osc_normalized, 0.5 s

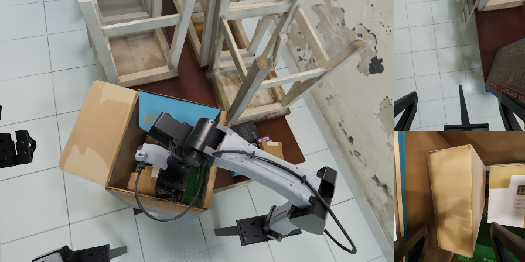R 162 19 395, -20 42 -88, 88 -32 -35, 75. L 275 349 492, 45 -2 -89, -1 -100 2, 98. Camera 30 25 1062, 36 -16 -92, -18 -98 11

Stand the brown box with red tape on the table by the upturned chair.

[-0.028, 0.028, -0.140, 0.002, -0.004, 0.005, -0.50, 0.000, 0.000, 0.000, 0.000, 0.000, 0.000, -1.00]
